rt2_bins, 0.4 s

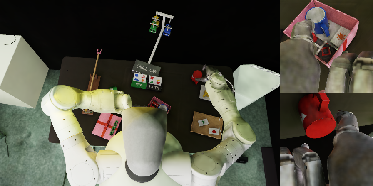R 588 -357 75, 21 31 -93, -82 58 1, 74, tips -41 -54 204, -40 -139 204, -16 -76 100, 4 -80 92, 22 -87 79. L 300 -9 130, 6 -94 -34, -58 25 -77, 74, tips -45 64 199, -44 152 197, -12 79 98, 5 80 91, 25 86 80. Camera 5 4 1310, 34 2 -94, 4 -100 -1

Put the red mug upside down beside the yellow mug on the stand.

0 129 131 121 125 128 128 51 128 128 128 128 128 128 128 128 128 128 128 128 128 128 128 128 128 128 128 128 128 50 128 128 128 128 128 128 128 128 128 128 128 128 128 128 128
